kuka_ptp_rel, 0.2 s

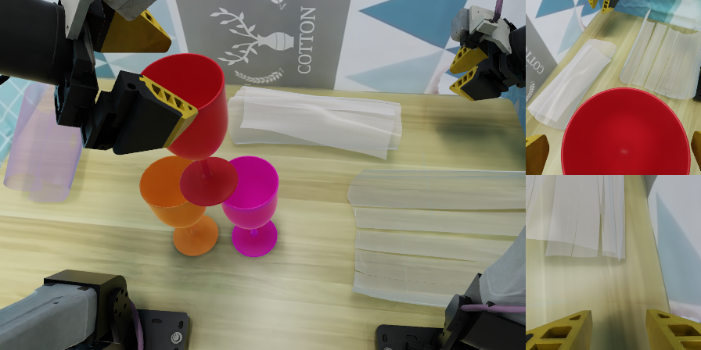R joints -21 118 100 -72 -39 -106, 404 -274 138, 21 60 -77, 98 -15 15, 35. L joints -3 56 82 -83 44 50, 166 106 344, 35 -71 -61, -91 -42 -4, 94. Camera -84 -5 568, 55 7 -83, 7 -100 -4

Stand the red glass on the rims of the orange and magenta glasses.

R: GRIP(35.8)
L: PTP_REL {A1 4.88, A2 3.65, A3 9.31, A4 -2.79, A5 1.19, A6 1.84}
L: GRIP(94.4)
